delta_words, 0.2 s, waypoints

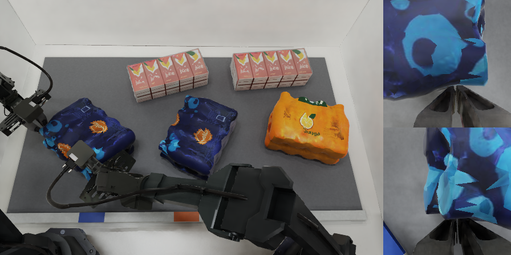R -223 778 210, -39 88 28, 60 1 80, 0. L -402 770 340, 39 87 -31, -59 -2 -81, 0. Camera 852, 1 91 42, 100 -1 0

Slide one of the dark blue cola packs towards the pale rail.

R right 17 up 64 away 50 tipaway 2 cw 1 tipleft 4 L right 52 up 47 away 23 tipnear 1 cw 2 tipright 2
